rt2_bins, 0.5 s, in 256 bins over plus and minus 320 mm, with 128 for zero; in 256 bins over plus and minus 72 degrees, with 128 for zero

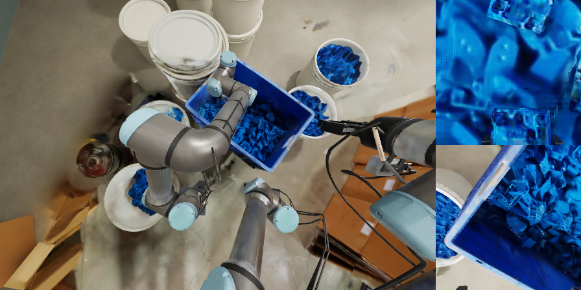R 379 -289 927, 47 1 -88, 1 100 2, 87. L 670 44 514, -10 1 -99, 7 100 0, 48. Camera 248 74 1308, 13 1 -99, 2 -100 -1

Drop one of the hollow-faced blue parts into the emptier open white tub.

0 128 128 128 128 128 128 2 125 135 184 128 128 128 154
